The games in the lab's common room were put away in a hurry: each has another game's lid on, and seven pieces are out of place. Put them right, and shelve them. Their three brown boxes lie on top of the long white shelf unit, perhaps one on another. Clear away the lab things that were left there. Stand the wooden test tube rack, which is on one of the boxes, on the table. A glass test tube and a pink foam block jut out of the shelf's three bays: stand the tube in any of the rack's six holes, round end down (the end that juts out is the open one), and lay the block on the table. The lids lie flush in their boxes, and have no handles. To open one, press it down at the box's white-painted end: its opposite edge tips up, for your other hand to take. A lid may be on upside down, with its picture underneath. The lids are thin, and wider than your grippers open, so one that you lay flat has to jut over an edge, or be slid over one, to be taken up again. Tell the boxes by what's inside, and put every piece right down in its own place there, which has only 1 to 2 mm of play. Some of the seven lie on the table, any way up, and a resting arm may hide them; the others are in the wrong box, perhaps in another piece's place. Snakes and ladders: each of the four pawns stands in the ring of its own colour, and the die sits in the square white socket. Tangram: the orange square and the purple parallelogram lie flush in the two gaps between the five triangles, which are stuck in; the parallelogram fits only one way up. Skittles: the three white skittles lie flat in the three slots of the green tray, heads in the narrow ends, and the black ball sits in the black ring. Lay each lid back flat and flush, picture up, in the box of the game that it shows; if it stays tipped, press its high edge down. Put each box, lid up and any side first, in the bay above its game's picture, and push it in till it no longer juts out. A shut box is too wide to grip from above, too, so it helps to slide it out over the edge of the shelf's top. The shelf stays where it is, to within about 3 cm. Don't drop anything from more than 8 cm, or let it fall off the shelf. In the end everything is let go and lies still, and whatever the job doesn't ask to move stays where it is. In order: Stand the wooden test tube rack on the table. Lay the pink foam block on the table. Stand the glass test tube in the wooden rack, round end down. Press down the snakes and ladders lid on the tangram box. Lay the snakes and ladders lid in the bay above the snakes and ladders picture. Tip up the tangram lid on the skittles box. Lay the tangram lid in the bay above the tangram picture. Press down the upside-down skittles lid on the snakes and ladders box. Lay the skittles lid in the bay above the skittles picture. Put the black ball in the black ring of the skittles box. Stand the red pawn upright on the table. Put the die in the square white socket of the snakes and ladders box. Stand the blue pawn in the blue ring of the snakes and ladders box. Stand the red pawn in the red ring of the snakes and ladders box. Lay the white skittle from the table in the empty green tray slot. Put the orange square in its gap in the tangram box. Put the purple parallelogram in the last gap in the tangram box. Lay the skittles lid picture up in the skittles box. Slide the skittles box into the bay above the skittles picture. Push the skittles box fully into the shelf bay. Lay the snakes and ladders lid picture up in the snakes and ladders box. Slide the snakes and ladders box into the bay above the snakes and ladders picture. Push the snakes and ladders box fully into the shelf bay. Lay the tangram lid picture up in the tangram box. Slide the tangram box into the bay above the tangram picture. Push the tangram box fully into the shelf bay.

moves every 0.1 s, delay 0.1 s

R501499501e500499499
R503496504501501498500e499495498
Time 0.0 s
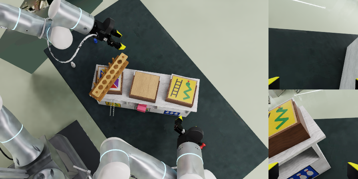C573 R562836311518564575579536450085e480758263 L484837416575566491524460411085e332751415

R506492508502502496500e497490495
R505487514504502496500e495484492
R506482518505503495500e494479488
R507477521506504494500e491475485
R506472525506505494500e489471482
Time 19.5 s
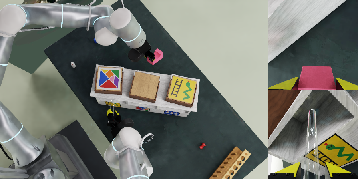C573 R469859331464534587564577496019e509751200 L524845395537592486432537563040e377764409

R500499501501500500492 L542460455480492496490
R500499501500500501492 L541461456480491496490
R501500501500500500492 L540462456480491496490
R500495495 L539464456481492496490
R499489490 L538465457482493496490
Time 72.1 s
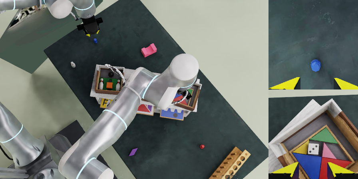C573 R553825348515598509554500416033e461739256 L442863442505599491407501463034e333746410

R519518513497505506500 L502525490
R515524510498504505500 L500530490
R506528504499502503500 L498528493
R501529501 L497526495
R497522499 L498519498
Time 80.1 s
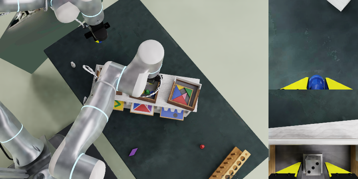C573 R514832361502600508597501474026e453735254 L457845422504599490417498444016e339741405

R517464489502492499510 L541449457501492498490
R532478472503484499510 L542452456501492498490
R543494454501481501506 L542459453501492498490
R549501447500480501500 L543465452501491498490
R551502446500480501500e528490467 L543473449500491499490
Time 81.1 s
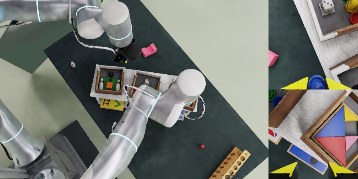C573 R554827322496600509586499550035e475729229 L496822379510599495452500412016e367738392

R544524452500482502500 L548501439501490500490
R543529454500483501500e527509481 L546502439500489500490
R539536456500483501500 L545502440500489500490
R538541456499484501500 L544503443500490500490
R538546456499485502500 L532503457500494500490
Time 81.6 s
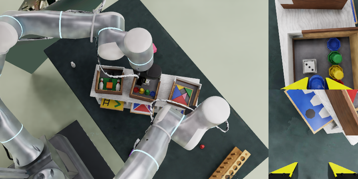C573 R574842302493600507563499578035e488734220 L516822354511599497473500404016e385741381

R537548458500485502500 L519503471501497501490
R535548460500485501500 L508501487
R534547460499486501500 L504499494
R524534471499491501500 L501499498
R517520484500495501500
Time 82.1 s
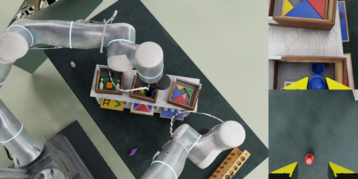C573 R588861286490599504543501590035e498741216 L520823350510599498475500403016e392743375

R508506497501497500500
R504500502
R501499502
R501498501
R501499501
Re498499504
hold
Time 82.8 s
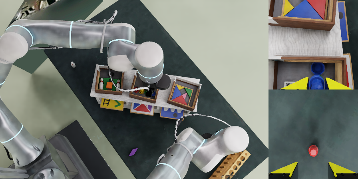C573 R590863285490599504540500592035e501744216 L520823349510599498475500403016e392743375

R502498500
R501498501
hold
hold
hold
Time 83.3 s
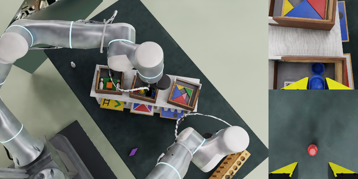C573 R590862285490599505540500592035e501744217 L520823349510599498475500403016e392743375

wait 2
R496509501500500500495 L503507499
R492518502500500500495 L506514498
R488526501 L504526498
R489530499 L500535500
R492529497 L497532502
R494527497 L496524503
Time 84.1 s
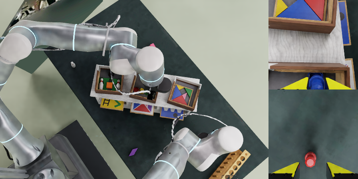C573 R588871287491599505540499592031e501746219 L521832348510599498475500403016e394745376

R497520498 L499513503
R498513499 L500507503
R499507500 L500505503
R499503501 L500505503
L500506503
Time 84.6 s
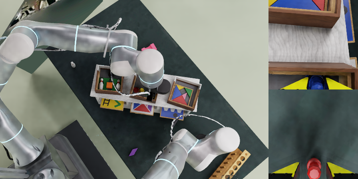C573 R587877286490599504540500592031e502748221 L521835348510599497475500403016e395747376

L499508503
R500501501500500500469 L499508503
R500501501500500500469 L499507503
R500500500500500500484 L499506503
R500500500500500500486 L499505503
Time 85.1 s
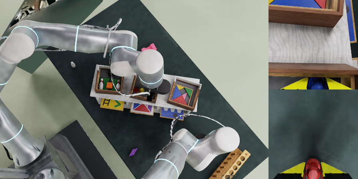C573 R587877286490599504540500592015e502748221 L522837348510599497475500403016e395747377

R500500500500500500486 L499504502
R500500500500500500486 L499504502
L499503502
L500502502
L500501502
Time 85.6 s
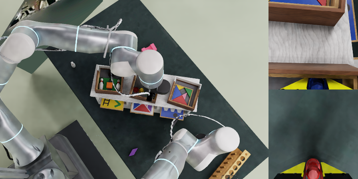C573 R587877286490599504540500592015e502748221 L521838348510599498475500403016e395747377

hold
hold
hold
L500500501500500499514
L500500501500500499507
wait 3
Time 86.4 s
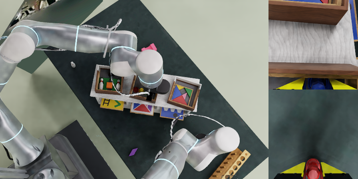C573 R587877286490599504540500592015e502747221 L521838349510599498475500403023e395747377

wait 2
R500491500 L501497499
R501481500 L501494499
R499471502 L501488499
R497466504 L501483499
R478462511501499499490 L502470498
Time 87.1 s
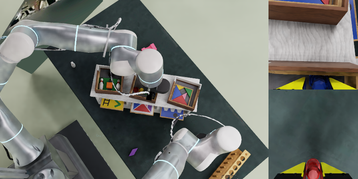C573 R586869286490599504540500591015e499744218 L521835349510599498476500403023e394746377

R460461517500498500490 L503460498
R453456528500496500490 L486461506502504502514
R457452535501496499490 L468468513504509504514
R461449539501496499490 L451479521507512506508
R461449540501496499490 L441486526508513507500
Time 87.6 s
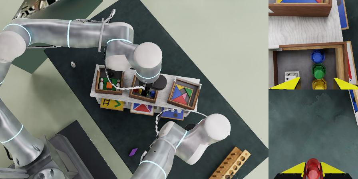C573 R567850297489599502538502592015e489733215 L510823353503600502464503407036e386739377

R461450543502496499490 L437489527508513508500
R461451543502496499490e473485509 L436489527508513508500
R459456543501497499490e473487513 L437490527508513508500
R458461543501497498490 L436491526508514509500
R454469544501496499490 L436492526508514509500
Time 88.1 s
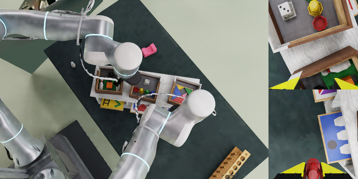C573 R548830315490599503535501594015e478727219 L479821367489598518440508420036e367729380

R451474543501496499490 L437492525508513508500
R449481544500495499490 L437494525508513508500
R446486544500495499490 L436495525508514508500
R444493545500496499490 L439502523507513507500
R443497545500495500490 L441507521507512507500
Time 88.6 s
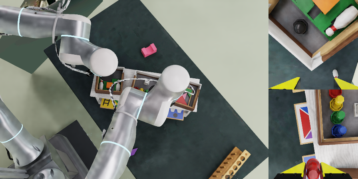C573 R525822335490599503531500595015e469725227 L449820380481592536421507439036e347724382

R443499544500495500490 L446517520506511507500
R445499544500496499490e471503530 L450524518506510507500
R459499531500496499490e476502523 L456536516505508506500
R473499520500497499490 L460544513504508505500
R488499508 L464554511503507506500
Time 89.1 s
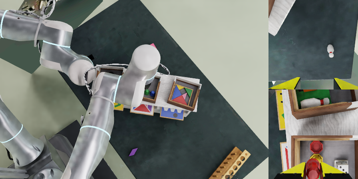C573 R504823351489599503526500597015e460726237 L428834389481585549411506456036e334723385

R496499503 L467561510502505506500
R498499501 L469564508502504506500
R498499501 L468565507502504506500
R498499501 L478548504501503506500
R498499501 L487531503500502505500
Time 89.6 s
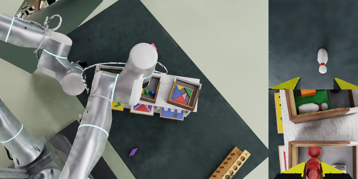C573 R503823352489599503526500597015e459726237 L416860394479581554407501463036e337726388

R499499501 L498514502
L498505501
hold
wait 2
R497506498 L498509503503504501500
R494513497 L496517506506507502500
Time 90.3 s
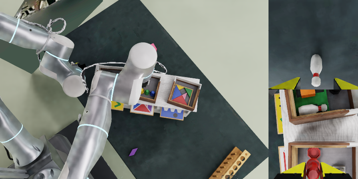C573 R503823352490599504525499597015e459726238 L416864396481580557406502466036e342727389

R495525495 L492525506506509504500
R498532495 L491528508506510504500
R500529495 L491526510504505503500
R501523495 L490523510501502503500
R502513498 L496516508
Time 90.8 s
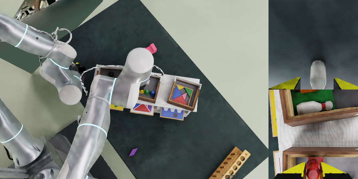C573 R501833352490599504525499597015e459727239 L414875400485574565403501477036e350729389

R502508498 L498511504
R502506499 L501506501
R502505499 L501503500
R502507498 L501501500500500500465
R502507498 L501500500500500500465
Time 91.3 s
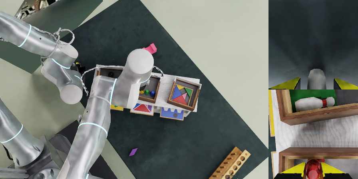C573 R501835352490599503525499597015e459728240 L413877401484574565403500477021e352730390

R501508498 L501500500500500500479
R502507498 L500500500500500500482
R502506498 L500500500500500500482
R502504498 L500500500500500500482
R501504498 L500491500
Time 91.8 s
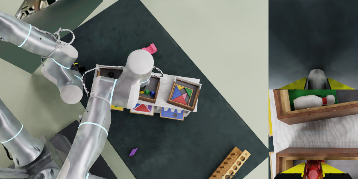C573 R501836352490599503525499597015e459728241 L413877401484574565403500477020e351730390

R501504498 L501481500
R501504498 L503474501498500499490
R501504498 L505472502495500498490
R501503498 L508482509484501496490
R501503498 L512493515474502495490
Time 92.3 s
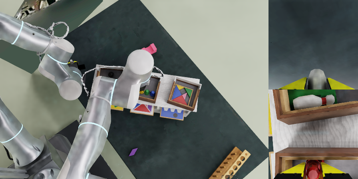C573 R501836352490599504525499597015e459728241 L416869400487582556401496483020e341729391

R501504498 L508499526470499495490
R501503498 L505505529468498497490
R501503498 L505508529467498498490
R501503498 L507510527467498498490
R501504498 L509511525467499498490
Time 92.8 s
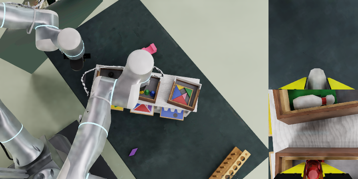C573 R501836352490599504525499597015e459728241 L425869406494600501400494495020e327735400

R501503498 L511512523467500499490
R501503498 L512513522467500499490
R501504498 L516513521467501499490
R501503498 L517514521467503499490
R501503498 L519515521467503499490
